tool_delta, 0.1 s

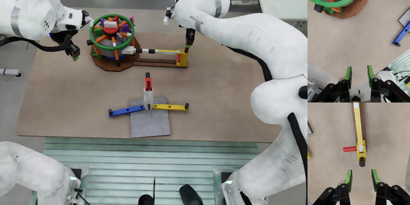R 164 850 712, -1 100 -2, 10 2 100, 40. L -306 778 578, 2 100 1, 73 -1 -69, 38. Camera 1036, 1 90 44, 100 -1 0

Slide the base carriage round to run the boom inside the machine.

R498502500499498495501 L469488492501498489501
